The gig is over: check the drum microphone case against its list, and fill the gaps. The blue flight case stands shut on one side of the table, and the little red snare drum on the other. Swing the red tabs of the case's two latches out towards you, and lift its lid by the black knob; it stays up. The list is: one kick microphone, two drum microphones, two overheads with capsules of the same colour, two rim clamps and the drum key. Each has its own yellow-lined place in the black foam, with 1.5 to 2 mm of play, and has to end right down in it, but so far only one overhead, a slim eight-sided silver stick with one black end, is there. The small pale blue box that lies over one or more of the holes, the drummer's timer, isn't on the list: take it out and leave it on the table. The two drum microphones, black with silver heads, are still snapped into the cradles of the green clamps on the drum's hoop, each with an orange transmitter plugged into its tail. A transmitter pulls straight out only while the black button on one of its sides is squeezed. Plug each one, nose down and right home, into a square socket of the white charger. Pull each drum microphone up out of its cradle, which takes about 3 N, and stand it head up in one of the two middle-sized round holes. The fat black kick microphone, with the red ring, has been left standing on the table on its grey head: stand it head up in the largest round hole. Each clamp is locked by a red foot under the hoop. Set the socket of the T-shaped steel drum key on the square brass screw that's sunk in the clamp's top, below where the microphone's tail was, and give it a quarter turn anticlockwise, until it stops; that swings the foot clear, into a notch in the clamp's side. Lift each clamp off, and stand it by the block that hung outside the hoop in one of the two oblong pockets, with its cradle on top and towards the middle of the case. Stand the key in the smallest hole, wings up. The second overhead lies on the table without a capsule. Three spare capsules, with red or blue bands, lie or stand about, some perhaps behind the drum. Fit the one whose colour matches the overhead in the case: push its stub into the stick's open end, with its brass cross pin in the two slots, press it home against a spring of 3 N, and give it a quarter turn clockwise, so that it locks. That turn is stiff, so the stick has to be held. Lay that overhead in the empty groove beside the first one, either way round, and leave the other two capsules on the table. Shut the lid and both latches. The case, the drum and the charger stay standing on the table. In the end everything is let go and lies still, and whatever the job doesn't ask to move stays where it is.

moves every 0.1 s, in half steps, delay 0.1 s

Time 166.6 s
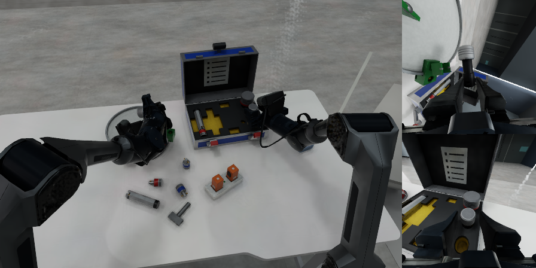C549 R547665421457535583589501545043 L472645400501536593473410535024

R506462453495504495500 L535516485507528544490
R492462453488510486500 L535520485507528544490
R479464452480516480500 L535524485508528546490
R464466447472520478505 L535526485508528546490
R458468443463520478505 L535526485507528544490
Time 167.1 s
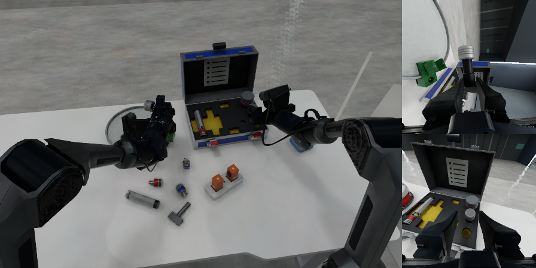C549 R546654413465542584592496540044 L478644399510530595505405530024

R470484454469514485500 L526526487504520532490
R467482453466508494500 L525526485506520531490
R462476450461506500500 L527526485507522535490
R469480460467504500500 L523526486506518530490
R462478458465500507500 L528526487506520531490
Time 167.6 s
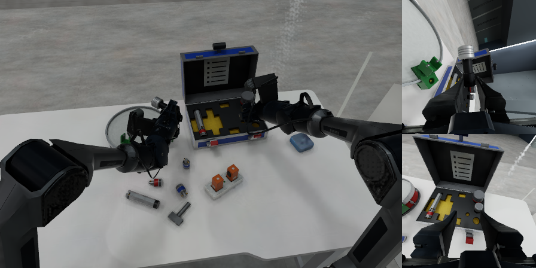C549 R539646404476562575595498532047 L483644397518527595530407521024

R459478453460496512500 L530526486509522535490
R456472447455490516506 L535526485512526540490
R453470446454486520506 L537526482513528542490
R454472448455482524500 L539526482515528542490
R454474450457480526500 L537526482515528542490
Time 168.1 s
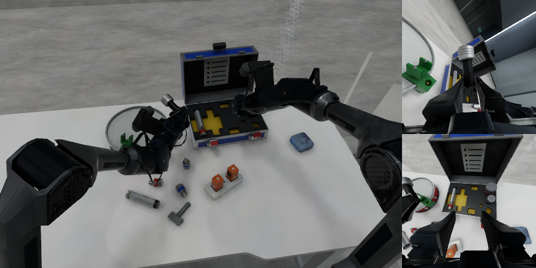C549 R532639396467577555593517533053 L489645396527523593552415506024

R459476455461476525500 L535524483517528541490
R460482459463474524500 L533524483517526541490
R469492467470478520500 L535526485519526541490
R477496473477482516500 L535526485519526541490
R485504483486488510500 L537524484520528538490
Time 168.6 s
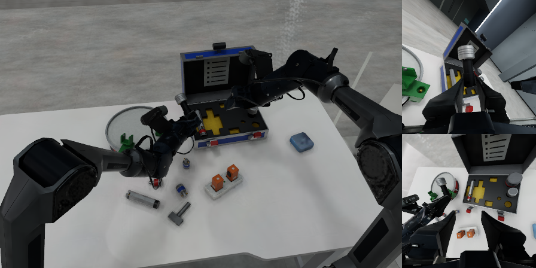C549 R524631388447579531583541538053 L497646394540520589574435481024

R489508490493492504500 L537522484522528536490
R492510494496496501500 L537520484524528535490
R495510495 L537518484524528535490
R493510496 L538516486525526533490
R493510496 L536514489527526532490
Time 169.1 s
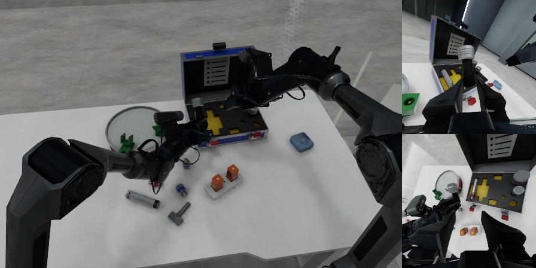C549 R524631388445579529582543538053 L505648390554517582580460456024

R495510495 L535512491528526530490
R495508495 L533512492526524528490
R497504497 L523512494518518520490
R499504496 L519512495517514516490
R500504498 L517512496514512513490
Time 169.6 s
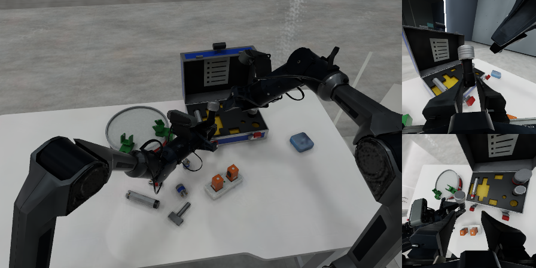C549 R524632388445579528581543538053 L511649388564515576577482439024

L517512496514512513490
L515512496514512513490
L515512496514512513490
L515512496514512513490
L512512497508508508490
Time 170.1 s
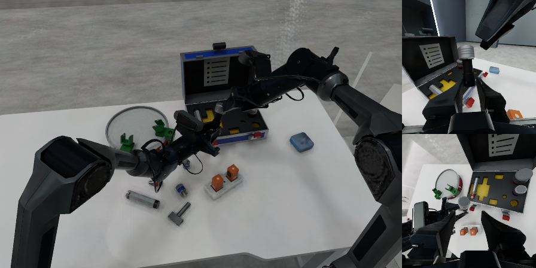C549 R524632387445579527581544538053 L514649387570513570571498430024

L506510500
L502510501
L499510502
L499512502
L499512502
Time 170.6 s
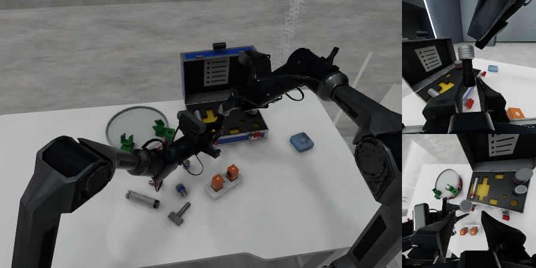C549 R524632387445579527581544538053 L515650387571513569569501428024

L499508502
L499504502
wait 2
R492504502
R485508506
R476516510498502500495
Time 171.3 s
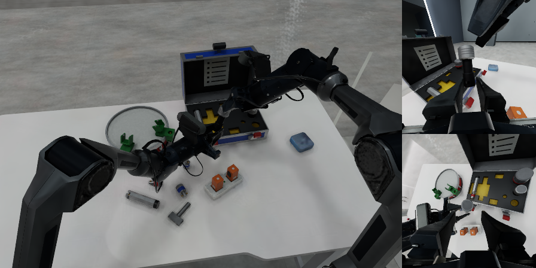C549 R523633387445579527581544539053 L515651387571513569569500428024

R475518517500504500495
R478514520
R486506518504506501500
R490502517504504501500
R492502517
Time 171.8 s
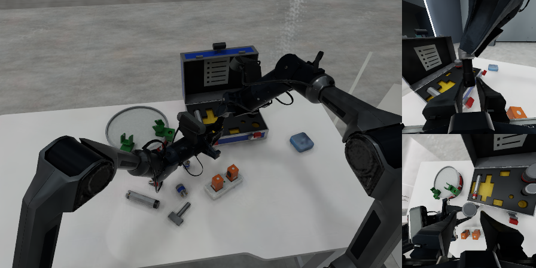C549 R519638388445580525581544538048 L515651387571513569569500428024

R489506515
R489504515
R489502515
R491500515
R493496512
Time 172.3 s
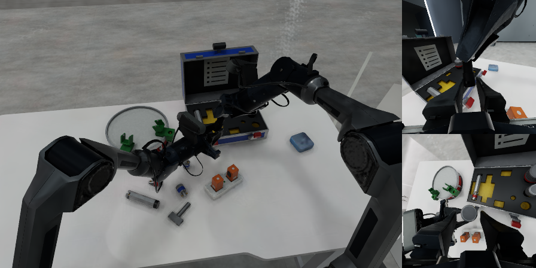C549 R517641389445580525582544537048 L515651387571513569569500428024

R497494511
R497490511504504501460
R499490511504504501460
R499490511504504501466
R499490511504504501469
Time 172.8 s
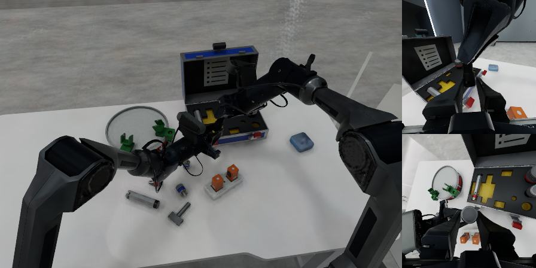C549 R517641389445580525582544537031 L515651387571513569570500428024

R498492509504502501468
R500492508504502501468
R500494508
R500494506
R501496506
R501496504
R501496504 L501502498
R501498504 L501502498
R501498504 L501502498
